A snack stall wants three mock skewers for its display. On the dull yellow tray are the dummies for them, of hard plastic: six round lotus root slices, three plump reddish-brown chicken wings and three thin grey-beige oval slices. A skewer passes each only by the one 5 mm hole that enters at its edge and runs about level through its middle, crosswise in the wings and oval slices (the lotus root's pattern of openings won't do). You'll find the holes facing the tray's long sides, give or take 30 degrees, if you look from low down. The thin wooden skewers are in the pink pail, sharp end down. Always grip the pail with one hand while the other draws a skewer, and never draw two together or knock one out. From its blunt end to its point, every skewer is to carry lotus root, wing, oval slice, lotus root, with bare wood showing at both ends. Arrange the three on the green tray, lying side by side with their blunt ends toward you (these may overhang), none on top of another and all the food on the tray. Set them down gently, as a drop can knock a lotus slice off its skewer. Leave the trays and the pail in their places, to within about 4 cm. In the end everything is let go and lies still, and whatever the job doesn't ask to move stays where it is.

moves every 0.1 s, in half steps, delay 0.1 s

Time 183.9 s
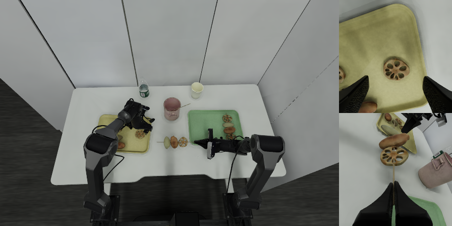C559 R540741348413540529500441581001 L466744365500600498593500463083

hold
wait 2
L500516500500498500495
L501530498500498500495
L499538497500498500495
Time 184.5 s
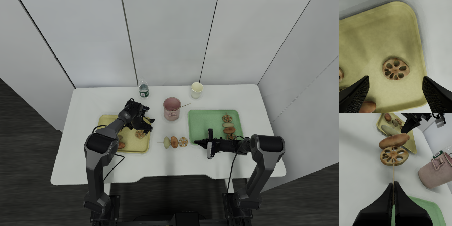C559 R540741348413540529500441581001 L466746365499600497593500464079

L499538497500500500495
L499534497500500500495
L499528497500500500495
L499520497501500498495
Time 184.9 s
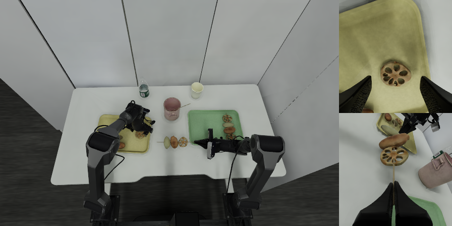C559 R540741348413540529500441581001 L466751365499600497594500465073

L499518497
L499520497
L499524497
L499524497
